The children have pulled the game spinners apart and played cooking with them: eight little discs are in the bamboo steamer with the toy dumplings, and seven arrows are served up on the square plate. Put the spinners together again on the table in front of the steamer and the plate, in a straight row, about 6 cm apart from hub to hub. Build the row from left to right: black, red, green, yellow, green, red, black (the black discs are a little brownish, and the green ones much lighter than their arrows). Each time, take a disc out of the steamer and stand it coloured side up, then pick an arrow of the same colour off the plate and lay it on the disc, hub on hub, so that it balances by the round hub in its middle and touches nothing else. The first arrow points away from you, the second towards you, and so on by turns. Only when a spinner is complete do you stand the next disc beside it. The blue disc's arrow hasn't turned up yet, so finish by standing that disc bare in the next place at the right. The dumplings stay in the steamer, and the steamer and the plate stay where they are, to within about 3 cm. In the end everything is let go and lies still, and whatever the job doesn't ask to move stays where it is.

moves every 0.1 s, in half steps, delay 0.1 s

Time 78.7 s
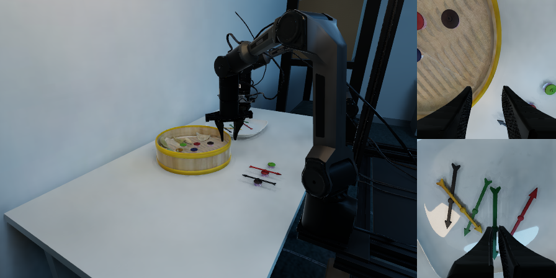C522 R539588514499600500565500576008 L509578438504599513600496501034

R515490394502382499500 L335494527522566506500
R515490394503378501500 L344500526523564507500
R510488394502378503500 L378516521518554508500
R508488395502376503500 L407528515516544507500
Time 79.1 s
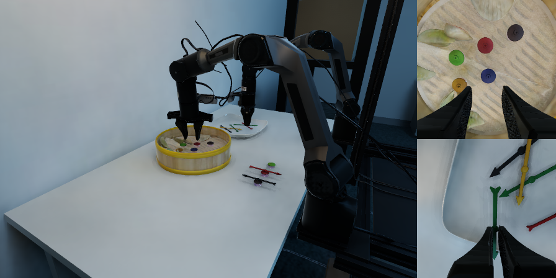C522 R542588499502600500513500599008 L485580442506597522596501471034

R508488395502376503500 L449526509508526502500
R509488397503376505500 L477516504503516498500
R509488397501376506500 L492502502502506496500
R509488397500374504500 L498492501
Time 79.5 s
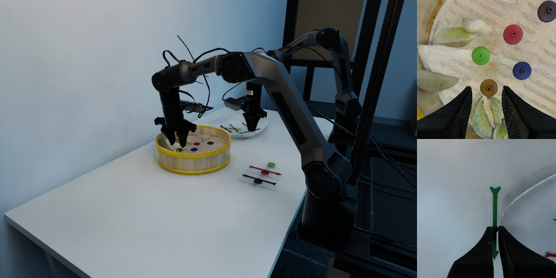C522 R544588479502600500439501579008 L476586444508597524590503457034

R511488396502374503500 L498488501
R511488396502374503500 L497488499
R511488396502374503500 L497488499
R508488395500376504500 L497488499
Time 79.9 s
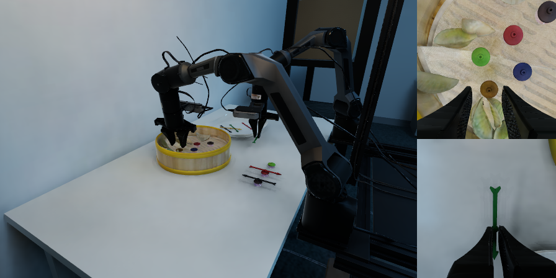C522 R546588464501600500404501529008 L476586444508597524590503457034

R510490394502376503500 L497490499
R513494395503376501500 L497492499
R513500400503380501500 L500496500
R515504403504384500500
